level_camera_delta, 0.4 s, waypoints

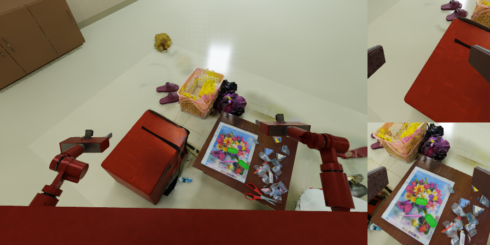R 395 678 492, -2 68 74, 100 2 0, 94. L -414 723 450, -2 66 75, 100 2 1, 94. Base. Camera 1132, -1 81 59, 100 1 0

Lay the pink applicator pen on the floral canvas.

R501499500500500500500 L500500500 B519498523
